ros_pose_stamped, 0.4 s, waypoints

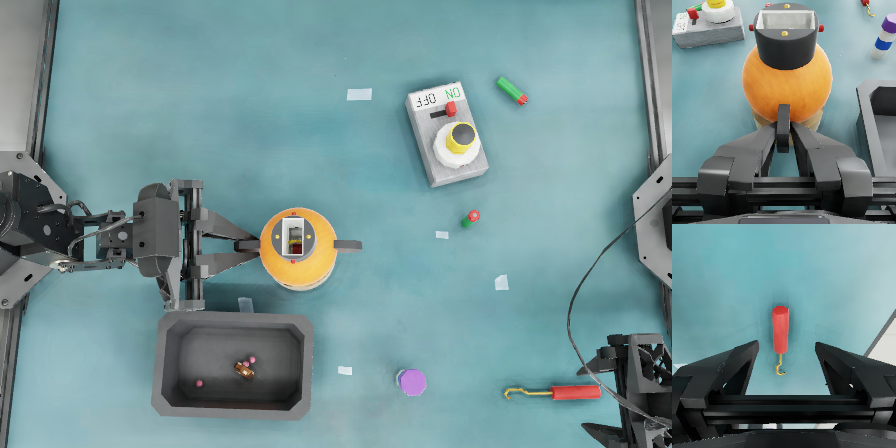R -216 -293 43, -1 26 -97, -100 -3 0, 56. L -32 130 66, 6 -89 -45, -100 -5 -3, 10. Camera -151 35 781, 20 -2 -98, 0 -100 2
right_pose: {position: {x: -0.2160, y: -0.2932, z: 0.0427}, orientation: {x: -0.713, y: 0.689, z: 0.094, w: 0.088}}
right_gripper: {position: 0.0557}
left_pose: {position: {x: -0.0325, y: 0.1300, z: 0.0658}, orientation: {x: 0.612, y: -0.590, z: 0.389, w: 0.354}}
left_gripper: {position: 0.0098}

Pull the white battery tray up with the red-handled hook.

right_pose: {position: {x: -0.2112, y: -0.2913, z: 0.0262}, orientation: {x: -0.711, y: 0.691, z: 0.094, w: 0.088}}
right_gripper: {position: 0.0417}
left_pose: {position: {x: -0.0325, y: 0.1299, z: 0.0657}, orientation: {x: 0.612, y: -0.590, z: 0.390, w: 0.354}}
left_gripper: {position: 0.0000}
